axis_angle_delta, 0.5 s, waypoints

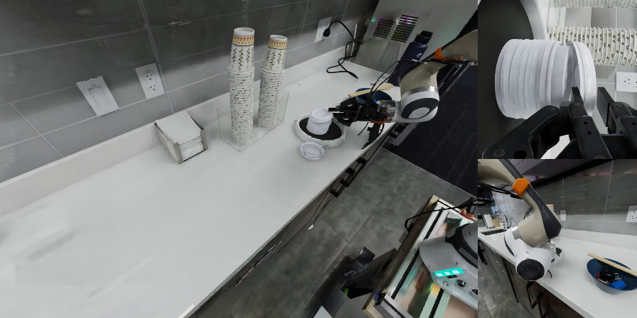R 569 -165 100, 79 58 -19, 16 11 98, 21. Camera 271 601 579, 52 -43 -74, -63 -77 0

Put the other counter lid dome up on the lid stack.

position: -1.8 -0.8 3.7; rotation: -0.59 0.80 0.04 13.4; gripper: 2.1
